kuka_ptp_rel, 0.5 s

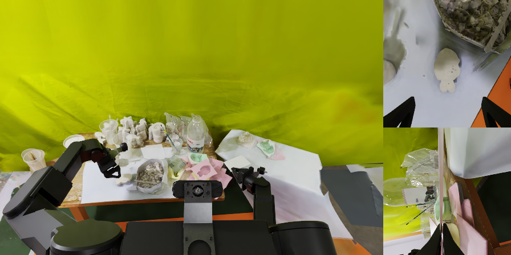R joints -16 6 -13 -70 -83 -8 48, 543 -220 54, 80 55 -24, -22 -10 -97, 1. L joints 48 -43 -48 62 54 -51 -63, 509 309 103, 16 -29 -94, -87 -49 0, 73. Camera -175 36 961, 74 -5 -67, -4 -100 3

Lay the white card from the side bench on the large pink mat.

R: PTP_REL {A1 4.41, A2 2.87, A3 0.62, A4 1.06, A5 -7.52, A6 9.82, A7 13.41}
R: GRIP(0.0)
L: GRIP(74.4)
